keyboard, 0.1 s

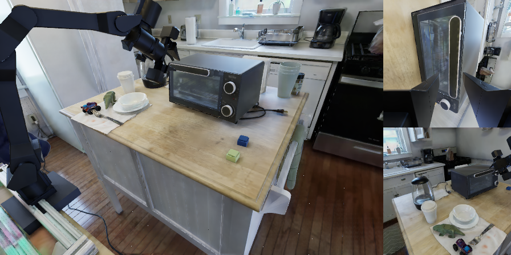R -68 178 695, 50 61 61, 39 -79 47, 36. Camera 413, -3 55 84, 100 5 0

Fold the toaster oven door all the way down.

> d2 r1
